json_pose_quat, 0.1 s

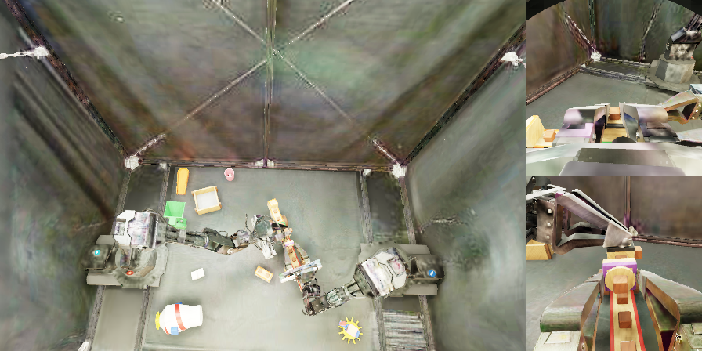R 48 -95 123, 93 36 -1, 36 -93 1, 29. L 101 -79 149, 35 -90 -26, -93 -37 1, 12. Camera -219 11 1244, 44 0 -90, 3 -100 2
{"right": {"position": [0.048, -0.095, 0.123], "rotation": [0.125, -0.697, -0.134, -0.693], "gripper": 0.029}, "left": {"position": [0.101, -0.079, 0.149], "rotation": [0.344, 0.659, -0.444, 0.501], "gripper": 0.012}}

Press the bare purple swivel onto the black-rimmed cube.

{"right": {"position": [0.051, -0.095, 0.123], "rotation": [0.123, -0.696, -0.134, -0.694], "gripper": 0.000}, "left": {"position": [0.099, -0.080, 0.151], "rotation": [0.346, 0.656, -0.444, 0.503], "gripper": 0.000}}
